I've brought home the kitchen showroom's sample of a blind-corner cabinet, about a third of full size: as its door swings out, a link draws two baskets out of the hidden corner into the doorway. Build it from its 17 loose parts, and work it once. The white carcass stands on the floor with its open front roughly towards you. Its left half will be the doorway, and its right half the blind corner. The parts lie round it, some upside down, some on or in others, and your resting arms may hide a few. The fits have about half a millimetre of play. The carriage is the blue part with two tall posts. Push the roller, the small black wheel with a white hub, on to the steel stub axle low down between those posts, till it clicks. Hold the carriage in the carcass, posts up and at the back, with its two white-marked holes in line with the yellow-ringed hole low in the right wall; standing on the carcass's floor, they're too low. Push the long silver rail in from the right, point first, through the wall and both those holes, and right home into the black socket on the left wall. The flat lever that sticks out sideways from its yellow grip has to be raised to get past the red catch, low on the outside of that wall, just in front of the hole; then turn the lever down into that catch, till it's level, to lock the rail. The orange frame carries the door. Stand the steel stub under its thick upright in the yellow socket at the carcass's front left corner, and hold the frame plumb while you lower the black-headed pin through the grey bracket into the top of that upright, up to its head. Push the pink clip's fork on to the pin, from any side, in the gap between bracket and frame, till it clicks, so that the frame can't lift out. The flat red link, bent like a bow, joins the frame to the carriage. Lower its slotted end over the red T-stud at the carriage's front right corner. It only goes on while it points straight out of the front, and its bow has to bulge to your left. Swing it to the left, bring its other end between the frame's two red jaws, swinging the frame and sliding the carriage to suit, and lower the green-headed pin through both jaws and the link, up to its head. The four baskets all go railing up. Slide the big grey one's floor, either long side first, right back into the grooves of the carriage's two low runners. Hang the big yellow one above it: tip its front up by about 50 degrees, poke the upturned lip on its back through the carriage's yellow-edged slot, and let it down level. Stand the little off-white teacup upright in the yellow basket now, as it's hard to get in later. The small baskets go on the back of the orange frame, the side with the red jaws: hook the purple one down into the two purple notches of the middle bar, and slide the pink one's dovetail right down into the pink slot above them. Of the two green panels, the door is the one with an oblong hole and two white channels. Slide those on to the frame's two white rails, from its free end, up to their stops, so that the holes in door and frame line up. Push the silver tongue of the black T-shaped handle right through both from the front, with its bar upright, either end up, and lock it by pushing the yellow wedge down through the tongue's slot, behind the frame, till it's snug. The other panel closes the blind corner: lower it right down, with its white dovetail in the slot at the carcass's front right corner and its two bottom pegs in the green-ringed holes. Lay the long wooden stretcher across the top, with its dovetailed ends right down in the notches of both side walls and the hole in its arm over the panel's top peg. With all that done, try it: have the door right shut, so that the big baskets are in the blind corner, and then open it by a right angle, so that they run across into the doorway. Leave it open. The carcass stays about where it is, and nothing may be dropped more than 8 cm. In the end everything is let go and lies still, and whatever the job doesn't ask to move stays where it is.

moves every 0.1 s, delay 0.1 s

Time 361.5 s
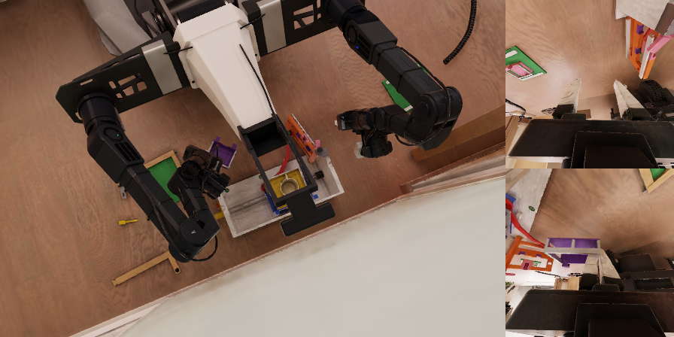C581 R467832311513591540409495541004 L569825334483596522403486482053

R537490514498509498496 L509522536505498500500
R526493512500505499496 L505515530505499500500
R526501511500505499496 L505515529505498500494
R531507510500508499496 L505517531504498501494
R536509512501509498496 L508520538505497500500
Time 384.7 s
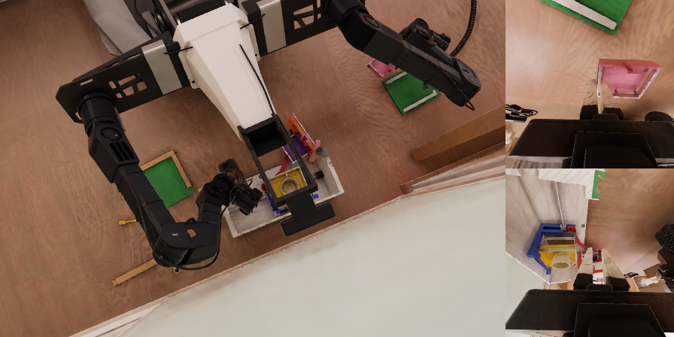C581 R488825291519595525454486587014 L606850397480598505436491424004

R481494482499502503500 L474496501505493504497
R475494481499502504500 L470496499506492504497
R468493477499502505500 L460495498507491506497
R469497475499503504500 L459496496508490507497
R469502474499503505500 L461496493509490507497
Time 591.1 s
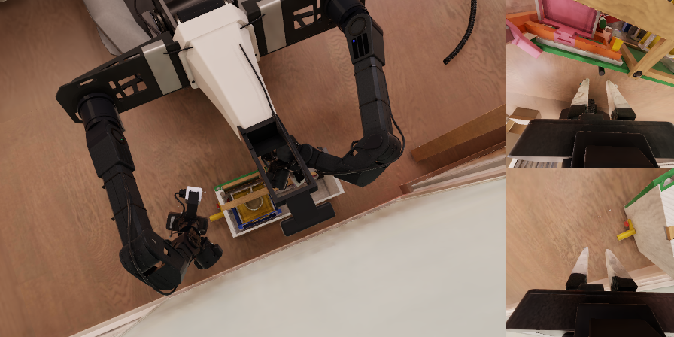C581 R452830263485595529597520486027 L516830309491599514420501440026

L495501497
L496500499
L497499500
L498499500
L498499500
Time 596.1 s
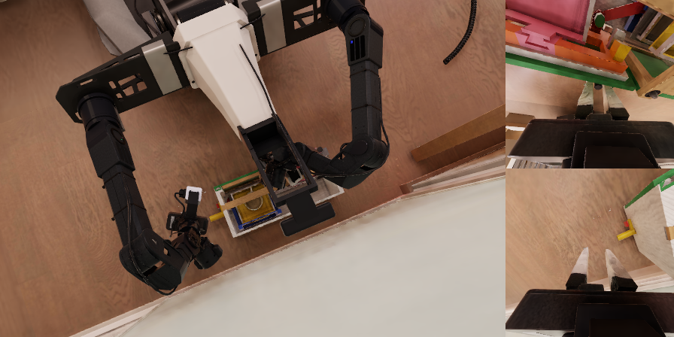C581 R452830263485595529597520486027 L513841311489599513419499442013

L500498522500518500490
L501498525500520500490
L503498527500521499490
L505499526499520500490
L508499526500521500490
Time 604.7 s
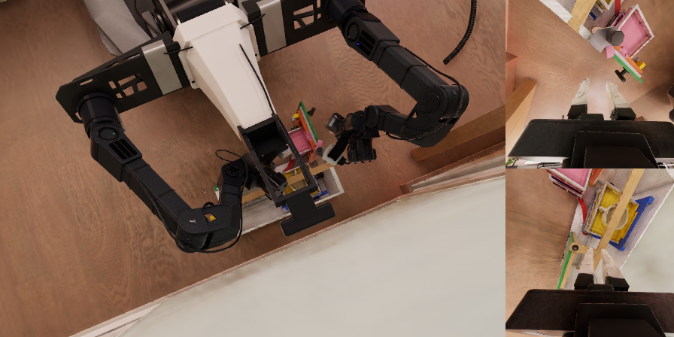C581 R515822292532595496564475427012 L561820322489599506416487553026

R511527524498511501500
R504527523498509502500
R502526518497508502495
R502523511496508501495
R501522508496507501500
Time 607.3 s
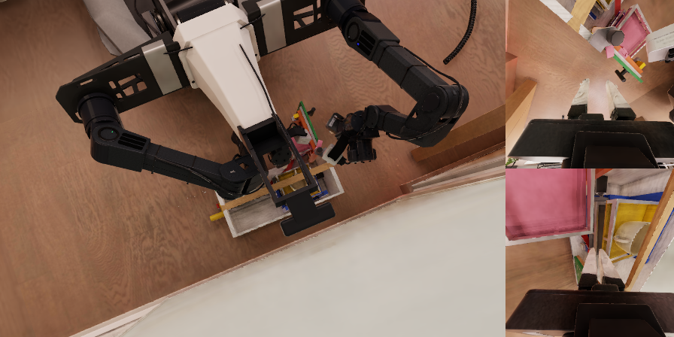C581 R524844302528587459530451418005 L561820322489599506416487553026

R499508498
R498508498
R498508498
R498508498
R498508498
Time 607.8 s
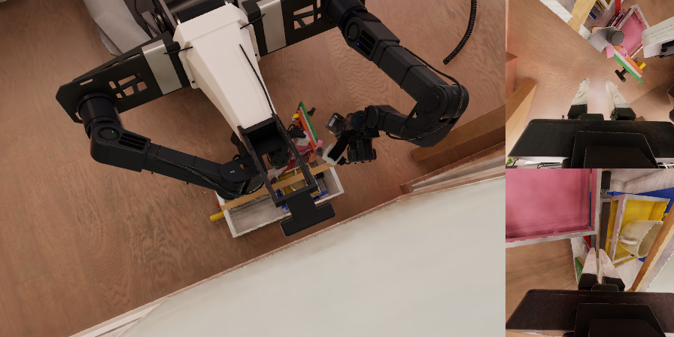C581 R524846301529586459530451418005 L561820322489599506416487553026

R498508498500500500495
R498509499500500500495
R498508499
R498508499
R498509498
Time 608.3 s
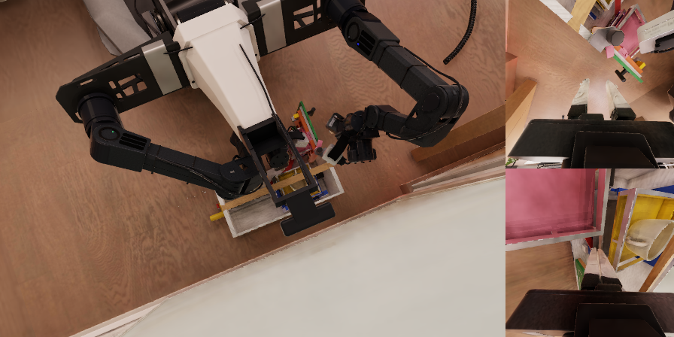C581 R523849300529586459530451418000 L561820322489599506416487553026

R498508498
R498508498
R498508498
R498508498
R499506496
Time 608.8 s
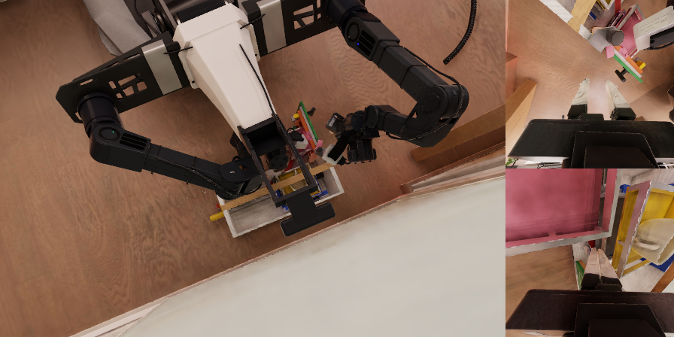C581 R523853300529586458530451418000 L561820322489599506416487553026

R501503495499500500500
R501501494
R501501494
R501501494
R502501494
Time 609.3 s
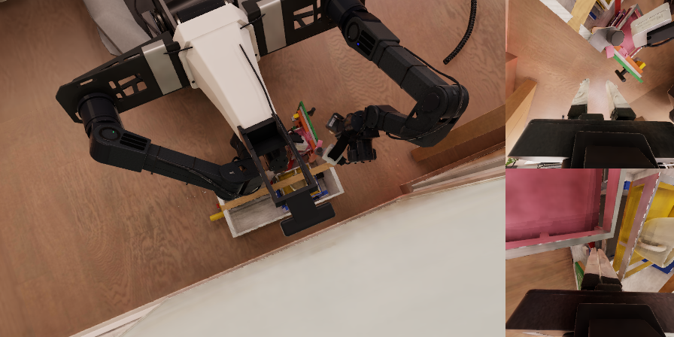C581 R523854299529586458530450418000 L561820322489599506416487553026

R502501493
R502500492
R502500493
R502499495
R501499495
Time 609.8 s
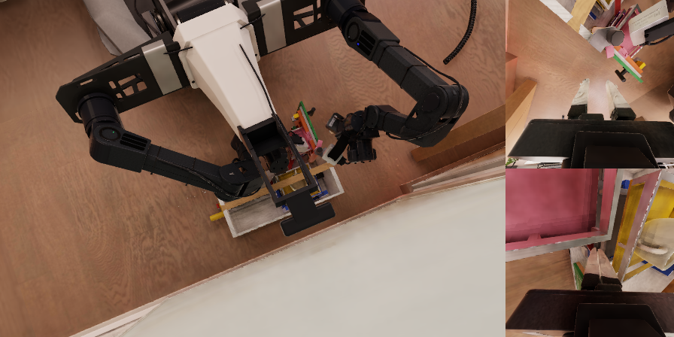C581 R523854298529586458530451418000 L561820322489599506416487553026

R501499495
R501499495
R501499496
R500500497
R500500497
R500500497
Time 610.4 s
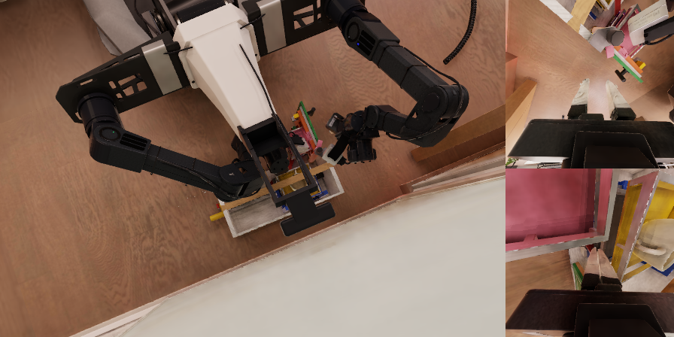C581 R523854297529586459531451419000 L561820322489599506416487553026

R500500498
R500500498
R500500498
R500500498
hold
hold
hold
R500500500
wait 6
R498500504
R497500508
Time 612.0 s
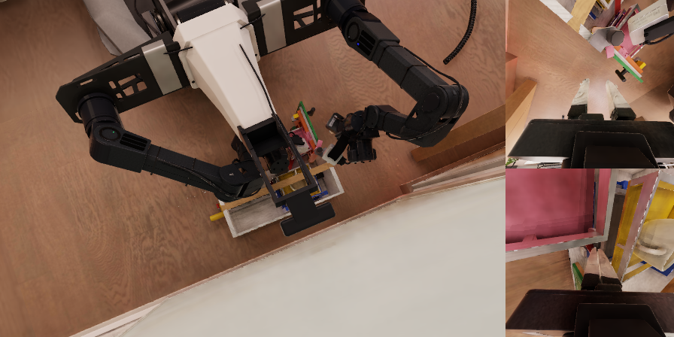C581 R524854297529586458530450419000 L561820322489599506416487553026

R496499511
R496498514
R498492514502498501500
R500488514502497501500
R502483513502497501500
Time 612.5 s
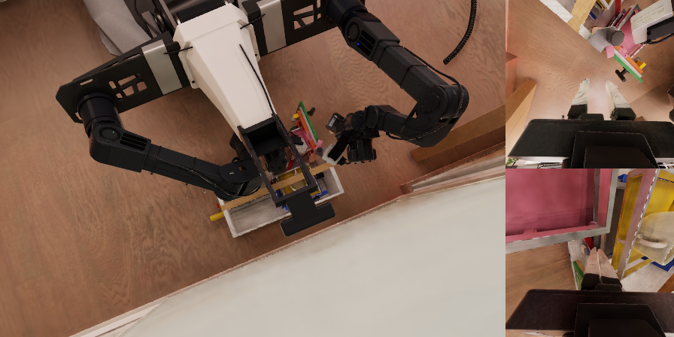C581 R522853297528586456528449419000 L561820322489599506416487553026

R504482512502498501500
R503482512502498501500
R503483512502498500500
R502483513503497500500
R501483512503497501500
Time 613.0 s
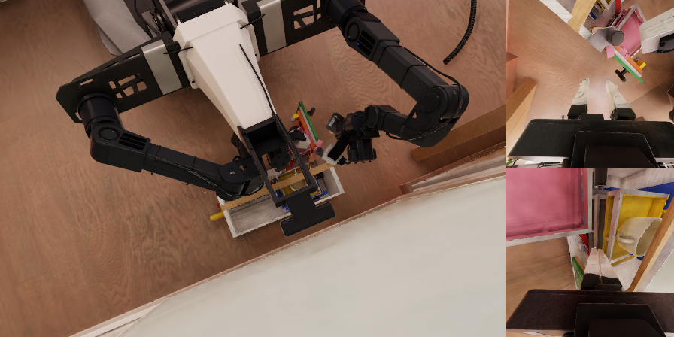C581 R523846299527586457529450418000 L561820322489599506416487553026

R498484511508493502500
R495486510513488502500
R491484505514485503500
R490481500514486504500
R492471496512485502500
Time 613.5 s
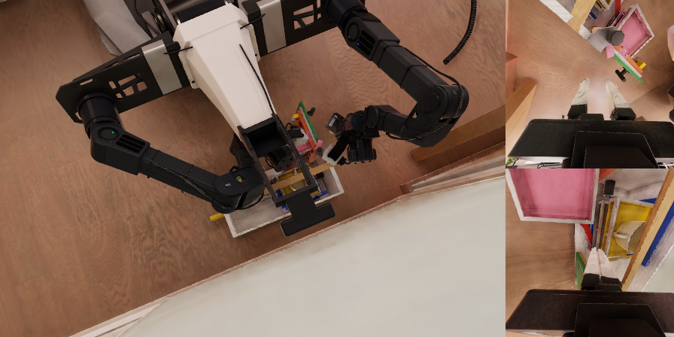C581 R522839302529592475542465416000 L561820322489599506416487553026

R495462491510484500500
R494460484507484499514
R493462481504485498508
R483471479502487499508
R474479481502487501500
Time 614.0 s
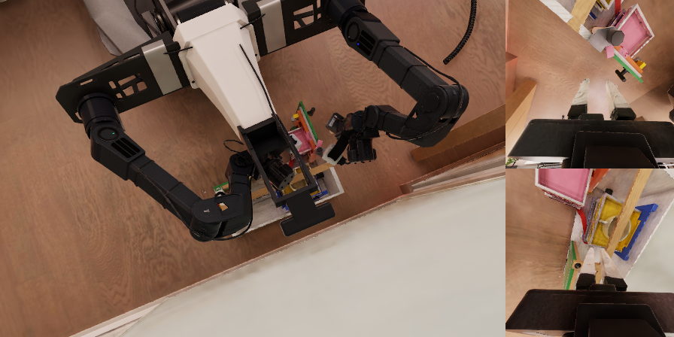C581 R518825294533594493561474425008 L561820322489599506416487553026

R480489490502491502500
R479495492501492503509
R478497496502491503509
R476499498502492504505
R480499498502493503511
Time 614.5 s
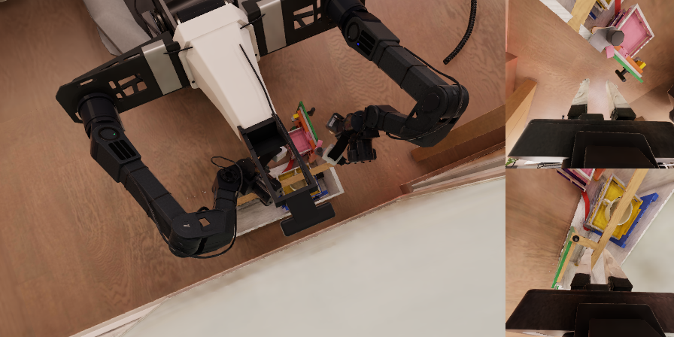C581 R509821288531595499571476434018 L561820322489599506416487553026

R482499500502493503511
R484500501502494503507
R487499502502495502500
R488500503501495502500
R489500504501495502500
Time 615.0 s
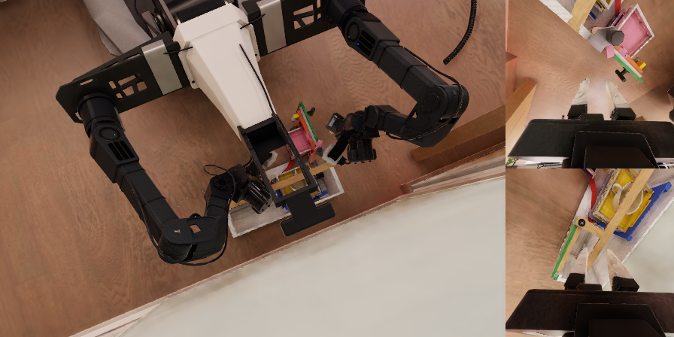C581 R503821284528596501576479438029 L561820322489599506416487553026

R489500505502496502500
R489500505502496502500
R490500505502496502500
R493500506502496502500
R496499507502497502500
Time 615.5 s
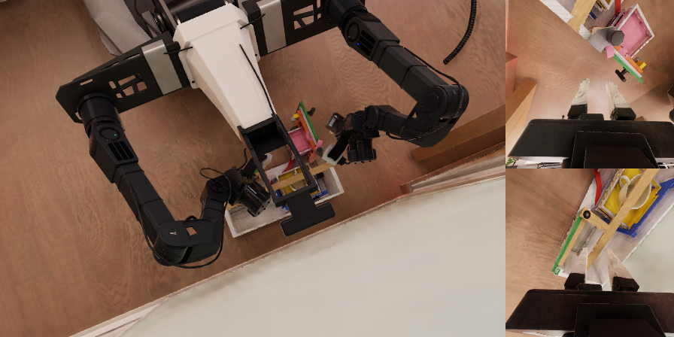C581 R500821283527596503578480441029 L561820322489599506416487553026

R497499507502498501500
R498499507
R497499507
R498500506
R498500504
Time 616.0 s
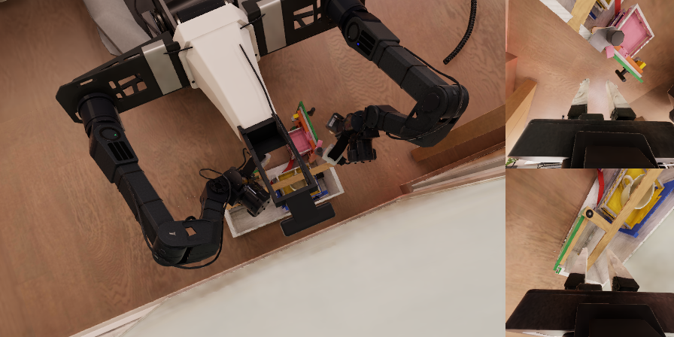C581 R499821284525597504579481441029 L561820322489599506416487553026

R499501503
R499501502
hold
hold
hold
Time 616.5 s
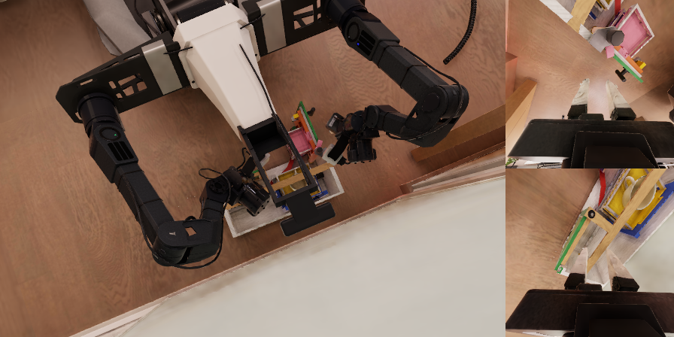C581 R499821284525597504579482442029 L561820322489599506416487553026

hold
hold
hold
hold
hold
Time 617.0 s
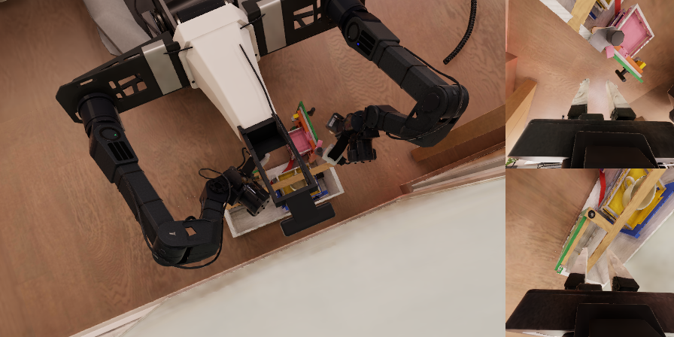C581 R499821284525597504579482442029 L561820322489599506416487553026

hold
hold
hold
hold
hold
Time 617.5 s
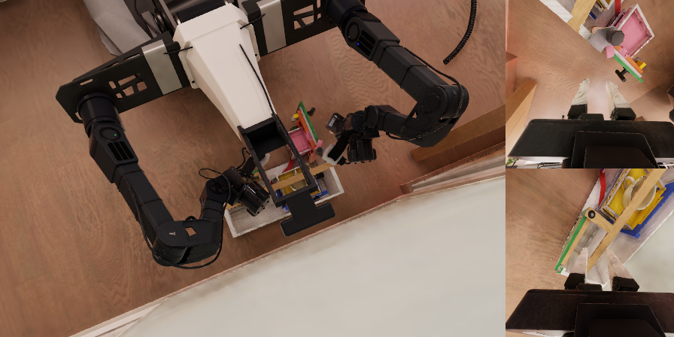C581 R499821284525597504579482442029 L561820322489599506416487553026

done
